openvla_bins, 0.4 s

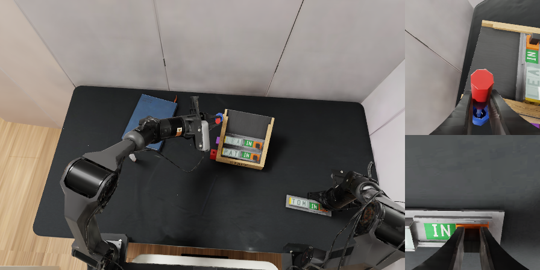R 420 244 974, -3 49 87, 98 19 -8, 14. L 43 -47 918, 85 -16 51, 8 98 16, 14. Camera 1012, 1 -41 -91

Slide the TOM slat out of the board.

128 128 128 128 128 128 0 128 128 128 128 128 128 0
